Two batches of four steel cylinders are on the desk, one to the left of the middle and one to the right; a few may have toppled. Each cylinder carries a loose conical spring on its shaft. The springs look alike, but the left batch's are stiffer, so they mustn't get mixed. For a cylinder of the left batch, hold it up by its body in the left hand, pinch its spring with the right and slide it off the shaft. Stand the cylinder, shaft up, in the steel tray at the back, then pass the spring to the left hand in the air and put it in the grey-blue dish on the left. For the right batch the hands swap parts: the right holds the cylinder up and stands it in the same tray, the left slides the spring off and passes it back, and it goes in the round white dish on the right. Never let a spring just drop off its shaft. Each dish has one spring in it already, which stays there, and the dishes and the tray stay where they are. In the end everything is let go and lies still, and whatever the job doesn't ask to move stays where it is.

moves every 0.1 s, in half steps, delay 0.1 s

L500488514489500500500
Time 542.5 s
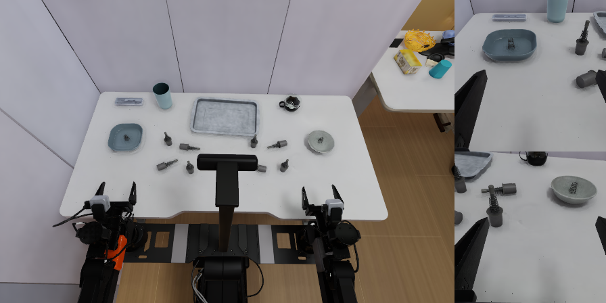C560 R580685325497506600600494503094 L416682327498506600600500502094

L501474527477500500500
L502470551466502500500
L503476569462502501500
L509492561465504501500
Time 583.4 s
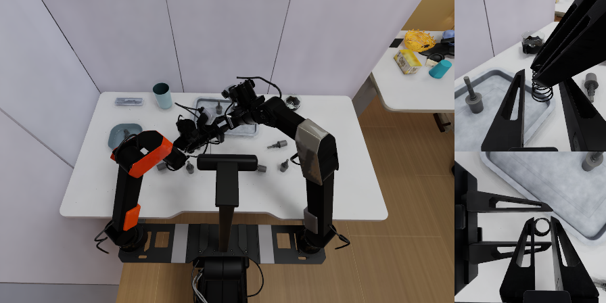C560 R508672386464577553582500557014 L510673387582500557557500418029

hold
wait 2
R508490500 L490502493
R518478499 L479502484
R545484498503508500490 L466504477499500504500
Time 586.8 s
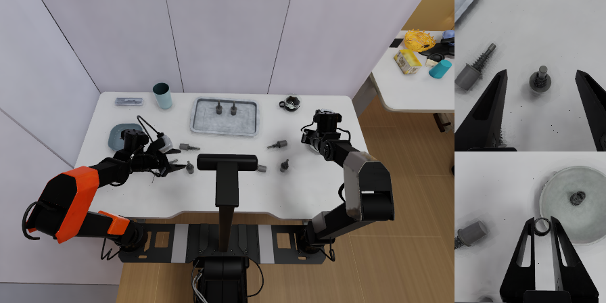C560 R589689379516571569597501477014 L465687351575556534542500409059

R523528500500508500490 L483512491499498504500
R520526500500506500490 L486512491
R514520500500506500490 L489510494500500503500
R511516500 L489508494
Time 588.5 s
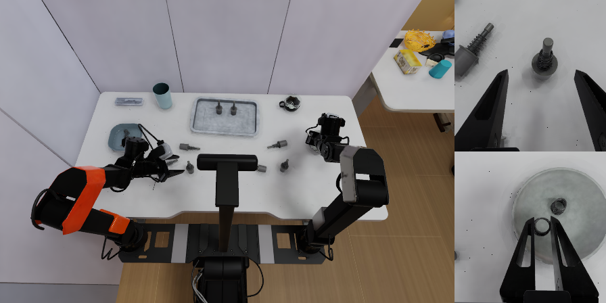C560 R597699384522571568595501468014 L464699352574557536542504409054

R505528517 L530572502491502503487
R501534507 L530564505491502503487
R500534500 L525548503494502503490
R500530497 L520540500494502503500
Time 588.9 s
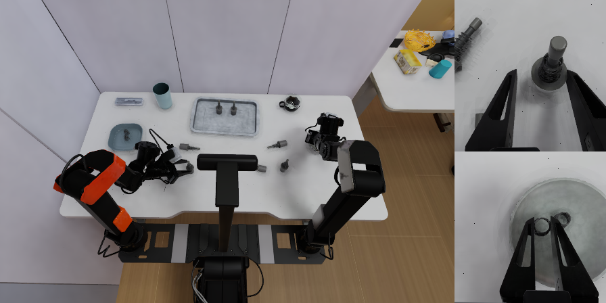C560 R598704387522570568595502468014 L469709354574558535542502409040

R499516499499500499514 L511524497496502501474
R499506499499500499508 L504512496496500501475
L500506497499500501486
L500504500499500501489
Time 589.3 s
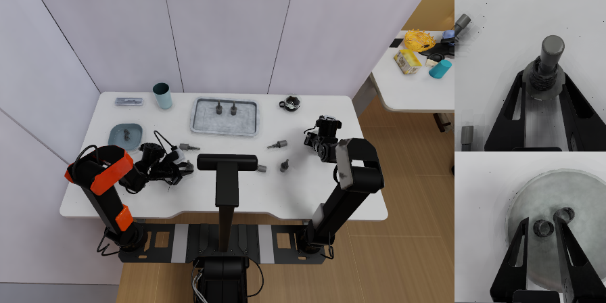C560 R598706386522570568595501468022 L471711354574558534541501409025

L500504500499500501489
L500504500499498501489
L500506497
R499486499 L500500500
R497470497 L499496499
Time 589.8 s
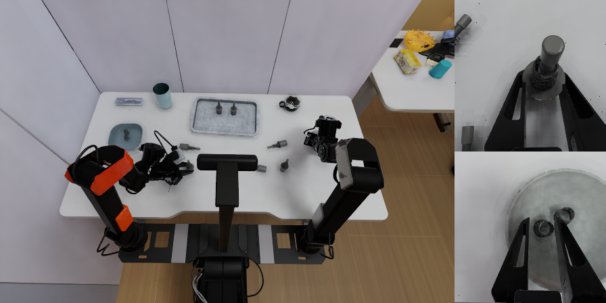C560 R598706386522571567595501468022 L471711354574558534541501409025

R476454495508488503500 L500492497
R456442495517478506500 L499486499
R442450489518472507500 L501482499
R435460488518468507500 L504474501
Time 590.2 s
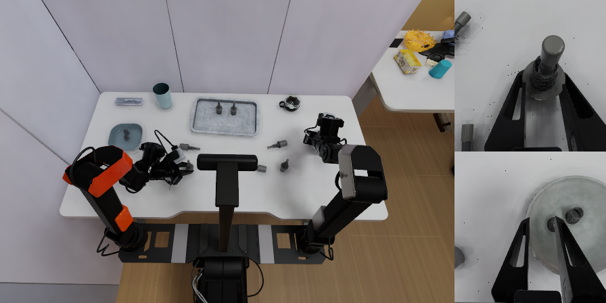C560 R591697385511566574598506480022 L470711353572561533542499409025

R459480492513480504500 L506478503
R456484492513482504500 L513470510504502496490
R441480491515474507500 L517466514
R455486491510478504500 L515468513504502496490
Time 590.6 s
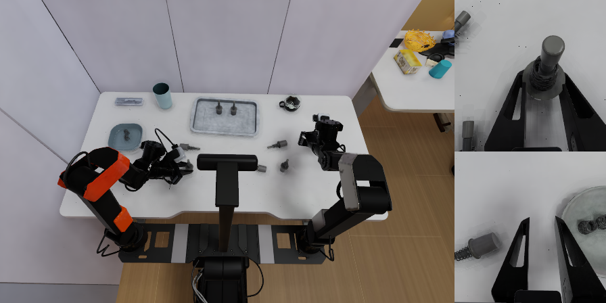C560 R580692384495558581599511498022 L471709354572562532542498409025

R456484492513480504500 L522466517506502497490
R439480492517474506500 L531462523
R455488491510480504500 L527464519506502494490
R455486491513478504505 L528464520506502494490
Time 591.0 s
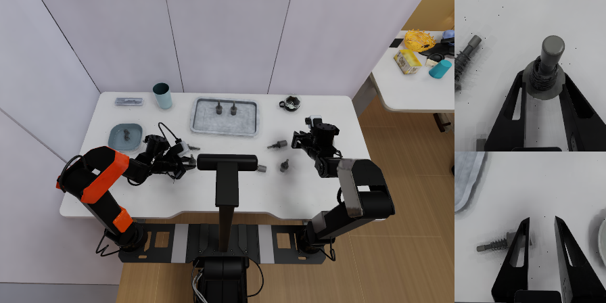C560 R571689382481551584598514514022 L475704357572561533542500409025

R441480491517472506505 L534464526
R456488492511480506500 L529468522504502496490
R455486491511480506500 L532472522
R441480491517474506500 L536472526
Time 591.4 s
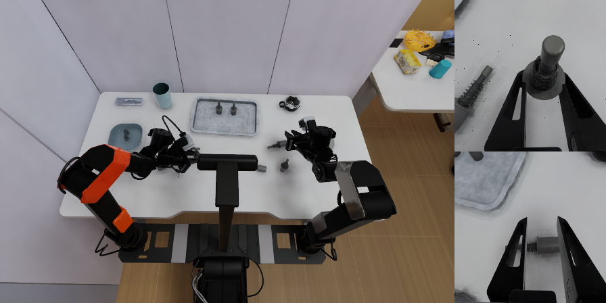C560 R562686381467542584594516529026 L479700361572561533542500409025

R455486491511480503500 L529474522
R455490491510480504500 L529476522
R441484491515472507500 L535474527
R456490492510480504500 L531474523
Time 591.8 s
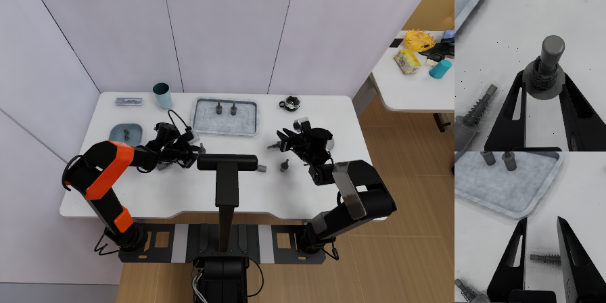C560 R550681380451531581587515547026 L485697366572561533542500409025

R456492492510480504505 L532476522
R439482489517472506505 L535474524
R453490492511480503500 L529474522
R455492494510480504500 L531476523
